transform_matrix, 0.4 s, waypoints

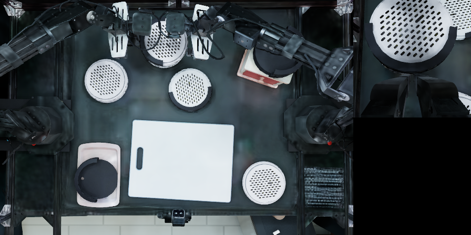R 261 -37 105, 0 37 -93, -100 4 1, 51. L 266 129 117, 0 -41 -91, -100 2 -1, 3. Camera 2 -5 867, 3 1 -100, 0 -100 -1
right matrix: -0.037 -0.999 0.003 0.261 -0.930 0.036 0.366 -0.037 -0.366 0.011 -0.930 0.105; gripper: 0.051
left matrix: -0.025 -1.000 0.003 0.266 -0.913 0.022 -0.407 0.129 0.407 -0.013 -0.913 0.117; gripper: 0.003

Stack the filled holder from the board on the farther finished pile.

right matrix: -0.008 -1.000 0.009 0.261 -0.899 0.012 0.438 -0.010 -0.438 -0.005 -0.899 0.120; gripper: 0.050
left matrix: -0.040 -0.999 -0.016 0.264 -0.893 0.043 -0.449 0.111 0.449 -0.004 -0.893 0.113
